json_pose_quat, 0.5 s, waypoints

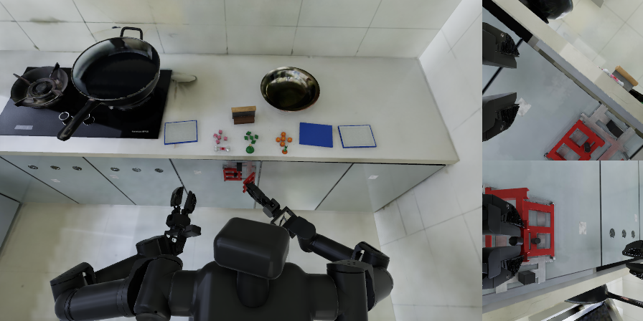R 440 2 -161, 69 72 0, 1 -1 100, 14. L 395 275 -110, 99 -9 -5, -10 -63 -77, 36. Camera -13 26 961, 47 1 -88, 3 -100 0
{"right": {"position": [0.440, 0.002, -0.161], "rotation": [0.261, 0.267, 0.654, 0.658], "gripper": 0.014}, "left": {"position": [0.395, 0.275, -0.110], "rotation": [0.262, -0.642, 0.338, -0.637], "gripper": 0.036}}

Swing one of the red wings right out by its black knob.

{"right": {"position": [0.438, -0.031, -0.162], "rotation": [0.083, 0.084, 0.703, 0.701], "gripper": 0.000}, "left": {"position": [0.394, 0.275, -0.111], "rotation": [0.262, -0.643, 0.339, -0.635]}}
